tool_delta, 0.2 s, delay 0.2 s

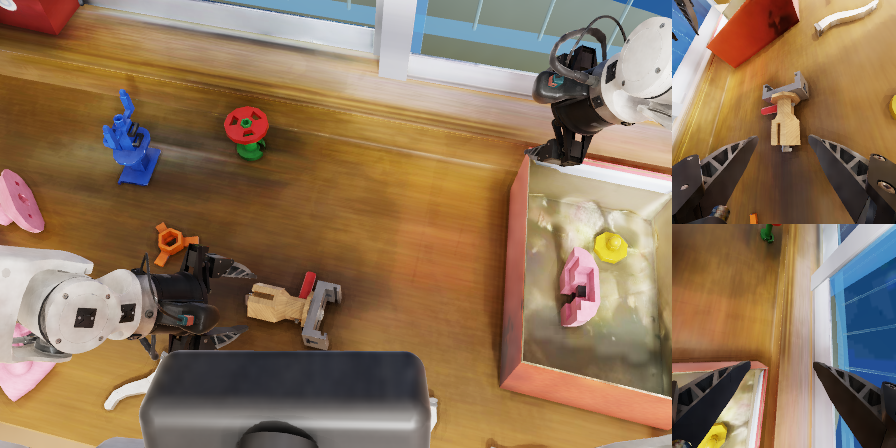R 273 681 537, -29 87 41, 16 -38 91, 82. L -134 786 320, 63 72 28, -20 50 -84, 67. Camera 854, -1 87 49, 100 1 0

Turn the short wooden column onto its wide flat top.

R500500500 L501502510500500500499
